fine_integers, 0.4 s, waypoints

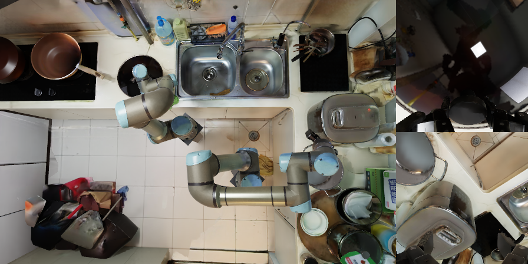R 374 -321 417, 48 -1 -88, 0 100 -1, 88. L 72 752 56, -4 47 -88, -100 -9 0, 49. Camera 18 -5 1530, 1 12 -99, 65 -76 -9
37412,-32089,41656,-1,26415,-86,8759,7211,75247,5605,-20377,18651,5074,4885

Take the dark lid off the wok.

37411,-32090,41657,-1,26415,-87,8760,7209,75220,5158,-20388,18664,5071,789
